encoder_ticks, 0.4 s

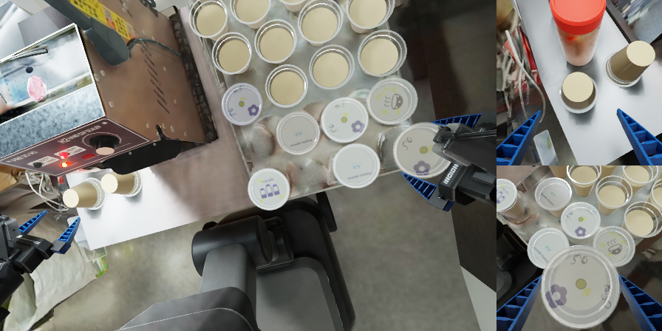R joints 64 -68 -39 -106 60 -55 7, 158 -471 185, 35 36 -86, 71 -70 0, 96. L joints 43 72 5 -119 -99 -23 -61, 243 383 112, 53 -26 -81, -42 -91 1, 101. Camera 227 -278 719, 0 21 -98, -30 -93 -20
2776,1273,1600,846,2733,1422,2122,96,2536,2867,2103,696,925,1789,1351,101

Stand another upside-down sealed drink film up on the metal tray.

2751,1270,1641,863,2740,1440,2111,55,2486,2852,2062,718,894,1780,1335,101
